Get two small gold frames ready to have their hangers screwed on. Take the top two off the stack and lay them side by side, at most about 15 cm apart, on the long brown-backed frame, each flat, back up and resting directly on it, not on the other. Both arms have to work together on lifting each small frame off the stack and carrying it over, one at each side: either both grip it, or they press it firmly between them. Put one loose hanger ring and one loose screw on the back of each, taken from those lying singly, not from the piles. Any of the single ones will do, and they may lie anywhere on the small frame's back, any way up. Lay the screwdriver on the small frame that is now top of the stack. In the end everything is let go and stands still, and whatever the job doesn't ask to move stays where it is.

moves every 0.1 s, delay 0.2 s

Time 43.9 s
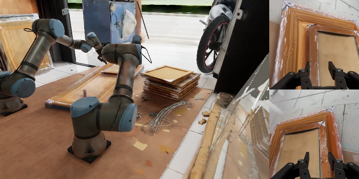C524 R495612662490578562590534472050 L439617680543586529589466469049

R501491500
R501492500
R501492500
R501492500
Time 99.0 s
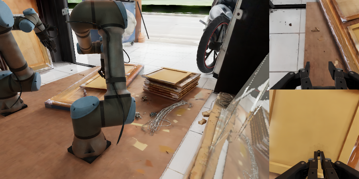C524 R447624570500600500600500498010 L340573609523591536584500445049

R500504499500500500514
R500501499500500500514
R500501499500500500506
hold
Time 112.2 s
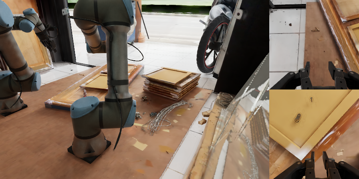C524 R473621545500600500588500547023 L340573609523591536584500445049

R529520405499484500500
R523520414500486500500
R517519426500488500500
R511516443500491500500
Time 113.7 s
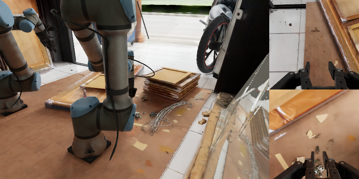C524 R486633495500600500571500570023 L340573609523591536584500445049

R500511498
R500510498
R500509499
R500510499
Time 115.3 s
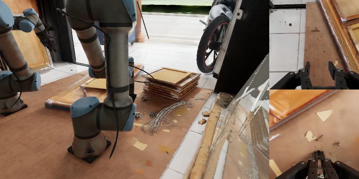C524 R486641494500600499571500570010 L340573609523591536584500445049

hold
R500496500
R500492500
R500487501
R500485501
R500483501
R500483500
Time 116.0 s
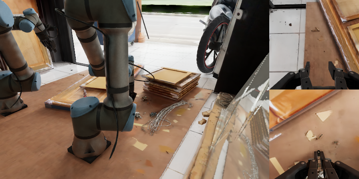C524 R486638494500600499571501570010 L340573609523591536584500445049

R500483500
R500483500
R500488501
R500494501
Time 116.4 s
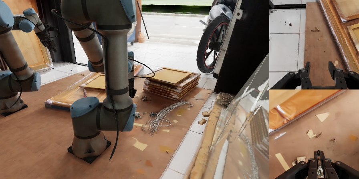C524 R486631494500600499571501570010 L340573609523591536584500445049

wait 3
R500498503
R500495513501501500490
R501491528502504500490
R501488544503506499490
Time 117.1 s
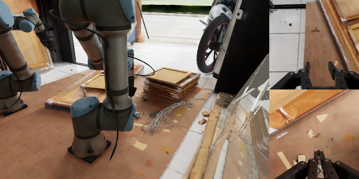C524 R486629496500600500572500570010 L340573609523591536584500445049

R500485558503508499490
R500483570504510499490
R499481581504512500490
R498481589505513500490
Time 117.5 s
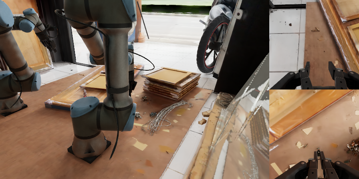C524 R487624515501600504578496563010 L340573609523591536584500445049

R496482596505514500490
R495484600506515501490
R493486604506516501490
R491489604507516502490
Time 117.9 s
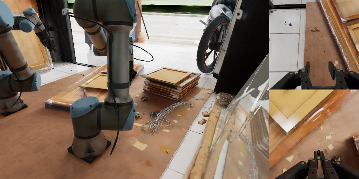C524 R487617550503599511588492547010 L340573609523591536584500445049

R489493604507516502490
R488497600507517502490
R485500596506517503490
R484504589506516503490
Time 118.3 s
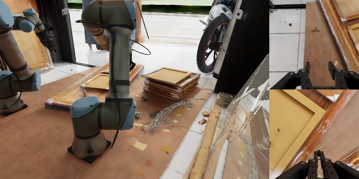C524 R485613588504598519596491527010 L340573609523591536584500445049

R484507583506515504490
R483509576506514504490
R484510567506514504490
R484512558505512503490
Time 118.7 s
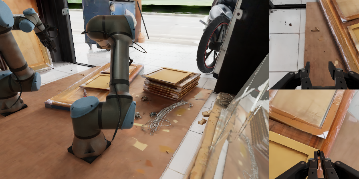C524 R481614616504597526599493509010 L340573609523591536584500445049

R486512549504511503490
R487512540503509503490
R489510531503507503490
R492509522502505502490
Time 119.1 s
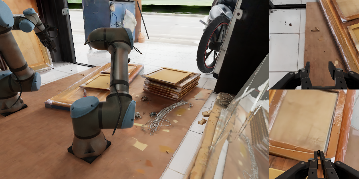C524 R475617639505595532600498492010 L340573609523591536584500445049

R495507512501503501490
R497505505
R499503501
R500502500
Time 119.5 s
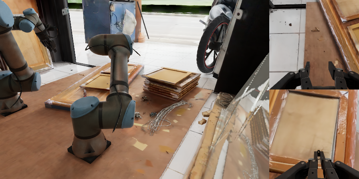C524 R473619645505594534599500488010 L340573609523591536584500445049

hold
R500502500
hold
hold
hold
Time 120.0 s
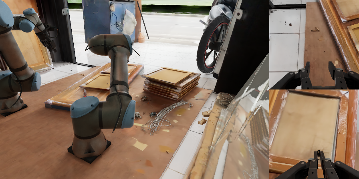C524 R473619645505594534599500487010 L340573609523591536584500445049

hold
R500507499
R500511499
R500514500
R500509500
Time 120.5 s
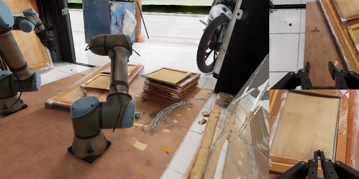C524 R473621645505594533599500487010 L340573609523591536584500445049

R500508500
R500507500
R500505500500500500514
R500503500500500500514
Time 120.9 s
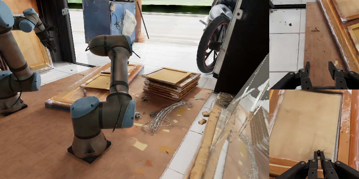C524 R473624645505594533599499487010 L340573609523591536584500445049

R500500500500500500513
R500499500500500500505
hold
hold
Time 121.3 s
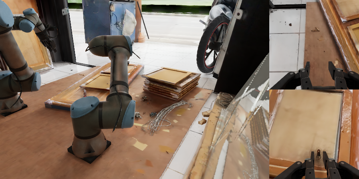C524 R473625645505594533599499487024 L340573609523591536584500445049

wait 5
R500493500
R500487500
R500482500
R500482501
R500482501
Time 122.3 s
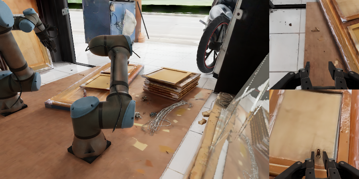C524 R473623645505594533599499487023 L340573609523591536584500445049

R500486501
R500491500
R500497500
R500498500
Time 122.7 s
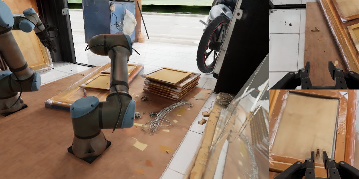C524 R473618645505594533599499487023 L340573609523591536584500445049

hold
hold
R500499497
R502498490499502501500
R504498478498504502500
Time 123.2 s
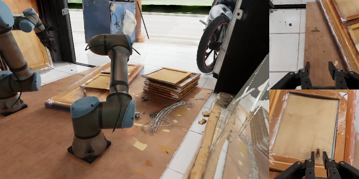C524 R473617645505594533599499487023 L340573609523591536584500445049

R507497466497506502500
R509497454496507502500
R510497444495508502500
R511499434494509503500
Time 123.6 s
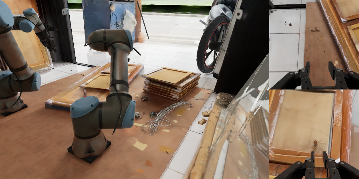C524 R474617636504595530598501482023 L340573609523591536584500445049

R511501425494510503500
R511502419494510503500
R510503415494510503500
R509506415494510503500
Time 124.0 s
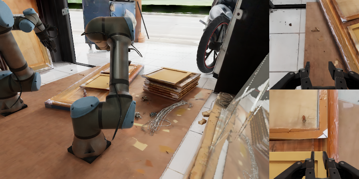C524 R478616612504597523596503471023 L340573609523591536584500445049

R508508418494510502500
R506509425495509502500
R505509435496507501500
R503507450497505501500
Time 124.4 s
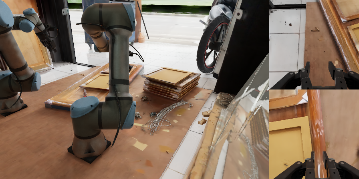C524 R480619578503599514591503458023 L340573609523591536584500445049

R502505469498503500500
R501502487
R501501496
hold
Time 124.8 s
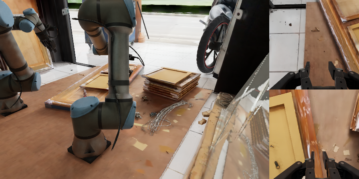C524 R480620564503599511589503454023 L340573609523591536584500445049

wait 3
R504503488499501501500
R512508458497505501500
R521515418495509502500
R524521388494512502500
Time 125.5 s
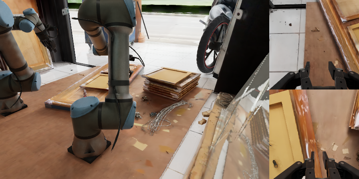C524 R482622559503599510588503452023 L340573609523591536584500445049

R521524378493512502500
R514524390494511502500
R508518422495508502500
R503508464498504501500
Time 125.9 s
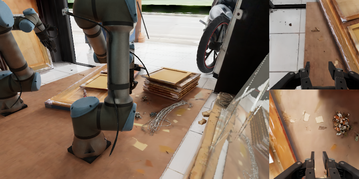C524 R489630517501600501580500439023 L340573609523591536584500445049

R501502492
R500500500
hold
hold
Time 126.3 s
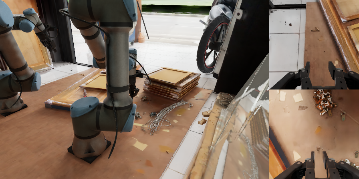C524 R489632508500600500577500437023 L340573609523591536584500445049

R499506500
R499512500
R500517500
R500517499
R500515499
R500513499
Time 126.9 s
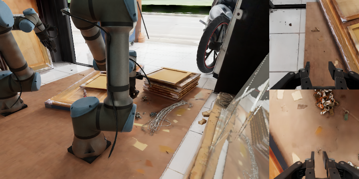C524 R489636508500600500577500437023 L340573609523591536584500445049

R500509500
R500507500
R500504500
R500503499
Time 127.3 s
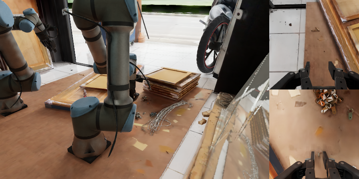C524 R489640508500600500577500437023 L340573609523591536584500445049

R500502499500500500476
R500501499500500500476
R500501500500500500477
R500501500500500500492
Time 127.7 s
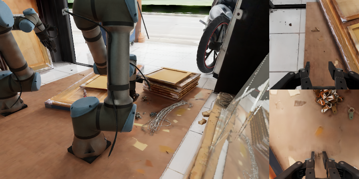C524 R489641508500600500577500437015 L340573609523591536584500445049

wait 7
R500496499
R500492499
R500487500
R500484502
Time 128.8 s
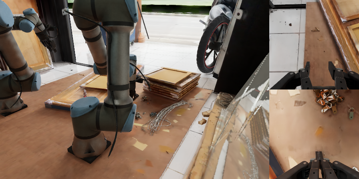C524 R489640508500600500577500437003 L340573609523591536584500445049

R500482502
R500482501
R500483501
R500483501
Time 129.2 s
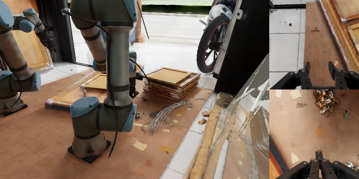C524 R489635507500600499577500437003 L340573609523591536584500445049

R500483502
R500482502
R500482502
R500483501
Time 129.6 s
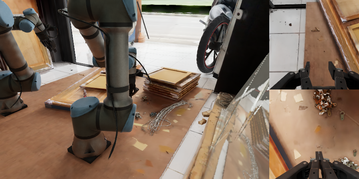C524 R489629507500600499577500437003 L340573609523591536584500445049

R500490501
R500496501
hold
hold
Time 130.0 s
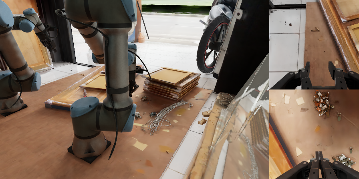C524 R489625507500600500577500437003 L340573609523591536584500445049

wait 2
R500498504
R500496514501498500497
R500492529501497500497
R499489546502495499497
R498486560503494499497
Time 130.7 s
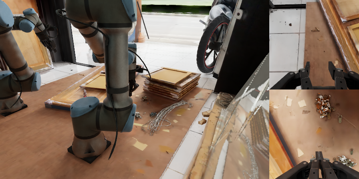C524 R489624511500600500578500437003 L340573609523591536584500445049

R497485572504492499497
R496485582505491499497
R493485590505490498497
R490487596505490498497
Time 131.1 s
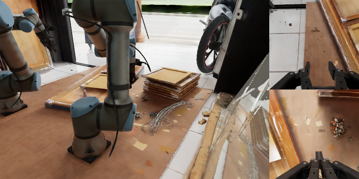C524 R489619533501600505583502444003 L340573609523591536584500445049

R486489600505489498497
R483492602506489498497
R480494602506488498497
R478498599506488498497
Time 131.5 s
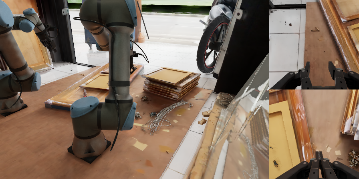C524 R486614569503599512590503456003 L340573609523591536584500445049

R475501595506488498497
R473504589506488497497
R471507582506489497497
R471510574506489497497
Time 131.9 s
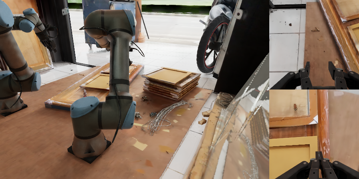C524 R479613606503598521595503470003 L340573609523591536584500445049

R471511566505490498497
R473512557505491498497
R475512548504492498497
R478512539504493498497
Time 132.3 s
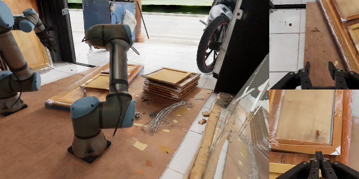C524 R469615633503596528599502483003 L340573609523591536584500445049

R482510530503495499497
R487508521502496499497
R492506512
R496503505
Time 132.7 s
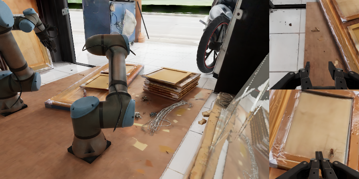C524 R462619647503594533600500491003 L340573609523591536584500445049

R499502501
hold
hold
hold
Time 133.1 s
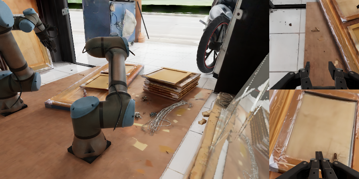C524 R461620649503594534600500493003 L340573609523591536584500445049

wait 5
R500506500
R500510500
R500513500
R500509499
R500508499
R500507499
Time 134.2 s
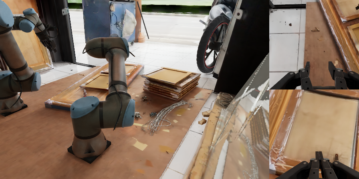C524 R461623649503594534600500493003 L340573609523591536584500445049

R499505500500500500521
R499503500500500500521
R500501500500500500521
R500500500500500500509
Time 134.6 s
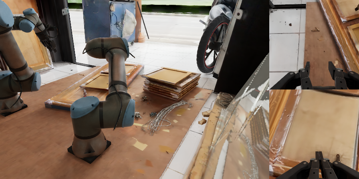C524 R461625649503594534600500493009 L340573609523591536584500445049

hold
hold
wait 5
R500494500500500500526
R500488500500500500526
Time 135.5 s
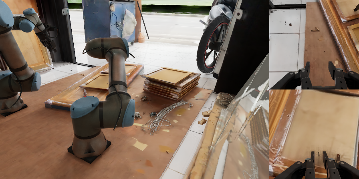C524 R461625649503594533600500493023 L340573609523591536584500445049

R500483500500500500526
R500479501501500500513
R500479501
R500483501
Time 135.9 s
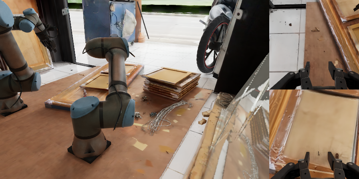C524 R461622649503594533600500493049 L340573609523591536584500445049

R500489500
R500494500
R500496500
R500497501
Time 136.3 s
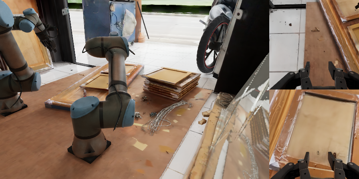C524 R461618649503594533600500493049 L340573609523591536584500445049

R500497501
R500497500
hold
hold
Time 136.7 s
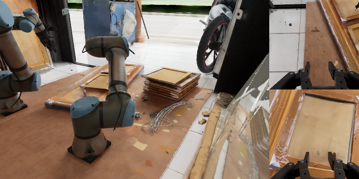C524 R461618649503594534600500493049 L340573609523591536584500445049

hold
hold
R497498499
R490497494499499500500
R479496485498498501500
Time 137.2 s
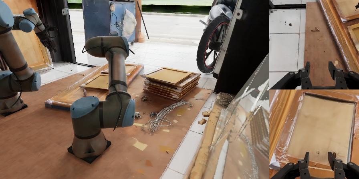C524 R461617649503594534600500493049 L340573609523591536584500445049

R469496475496497501500
R460494466496496501500
R454493457495496500500
R449493446495495501500
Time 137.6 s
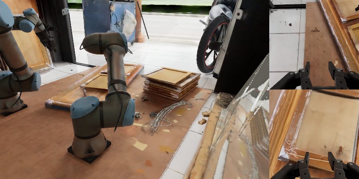C524 R453616643501595531600500495049 L340573609523591536584500445049

R448494437494495501500
R449495427493494501500
R451497419493494500500
R456499410493493499500
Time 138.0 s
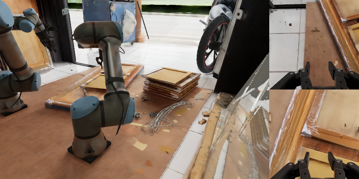C524 R432613620498597523600501502049 L340573609523591536584500445049

R462502404493493499500
R469504401493493499500
R476509400493494499500
R483511401493494499500
